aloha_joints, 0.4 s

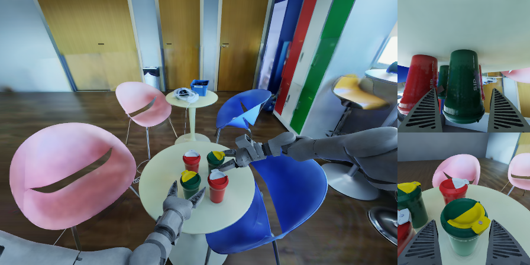R joints 27 -32 -130 -44 88 23 52, 644 -61 94, 23 82 -53, 96 -27 0, 119. L joints 9 57 109 -121 135 23 -64, 498 64 93, 93 -26 -28, 26 96 -1, 119. Base. Camera 48 25 662, 84 0 -54, 0 -100 0
[0.159, 0.998, 1.901, -2.119, 2.360, 0.399, -1.117, 0.99, 0.479, -0.567, -2.274, -0.776, 1.528, 0.409, 0.909, 0.99, 0.000, 0.000, 0.000]

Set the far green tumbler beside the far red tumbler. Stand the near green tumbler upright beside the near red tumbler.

[0.215, 1.065, 1.848, -2.219, 2.405, 0.347, -1.132, 1.00, 0.531, -0.637, -2.295, -0.857, 1.511, 0.412, 0.906, 1.00, 0.000, 0.000, 0.000]
